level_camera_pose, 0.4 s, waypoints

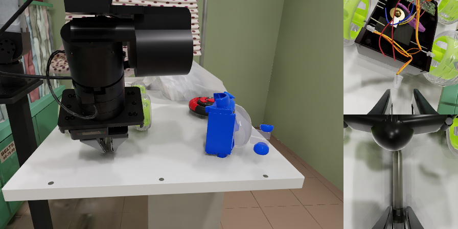R -95 178 333, -9 88 46, 98 -1 21, 14. L -164 141 579, 14 71 -69, -83 -29 -47, 21. Camera 195, 1 36 93, 100 -3 0
R476544333491588546598499521014 L459535395514571431417471453021

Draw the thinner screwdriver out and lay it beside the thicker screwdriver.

R476544330488588546597501523000 L460531396517571432445450434020
